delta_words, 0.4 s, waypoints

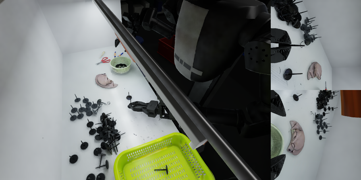R -114 494 846, -52 59 -61, -76 1 65, 92. L -27 630 458, -90 25 36, 40 18 90, 3. Camera 700, 0 74 68, 100 0 0

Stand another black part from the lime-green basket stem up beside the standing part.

L right 6 down 35 away 54 tipaway 8 cw 2 tipright 7 close 3
